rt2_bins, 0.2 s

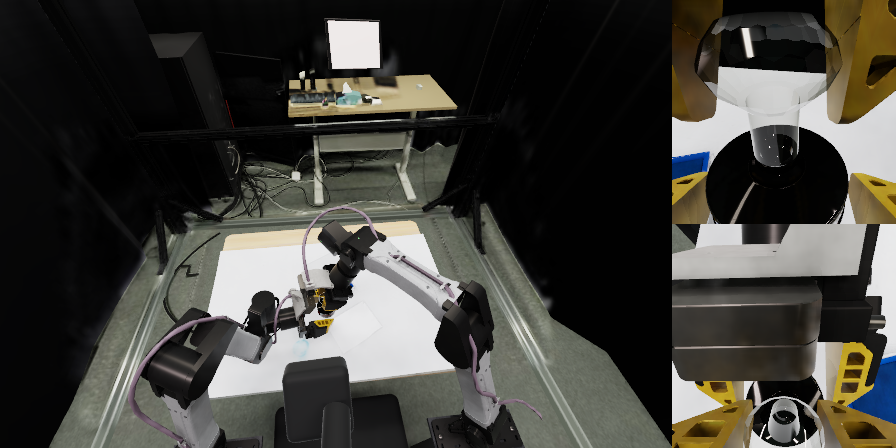R 305 31 177, -11 47 -88, 98 22 -1, 31. L 305 29 115, 22 -97 -14, -98 -22 0, 66. Camera -49 19 865, 67 -5 -74, -9 -100 -2

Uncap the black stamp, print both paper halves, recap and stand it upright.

0 128 128 128 128 128 128 255 128 128 128 128 128 128 76
